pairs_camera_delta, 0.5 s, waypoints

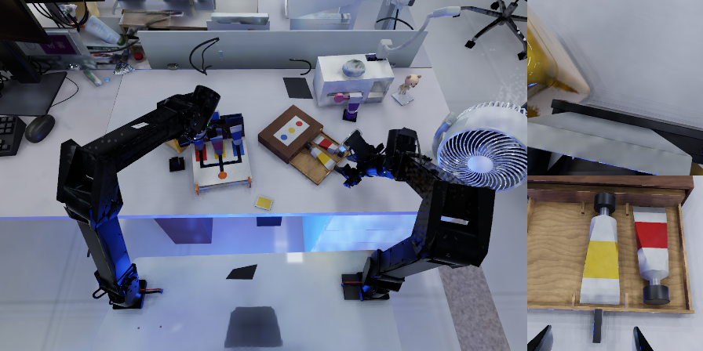R 235 -34 898, -51 -8 86, 69 -64 35, 49. L -196 -119 899, -19 0 98, 93 -32 18, 35. Camera 832, 1 -48 -88

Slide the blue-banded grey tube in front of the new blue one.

R: position x=+0 y=+0 z=+0 rotation rx=+0.2 ry=+0.1 rz=+0.0 grip=+1 | L: position x=+2 y=+14 z=-9 rotation rx=+0.0 ry=+1.4 rz=+2.4 grip=-11
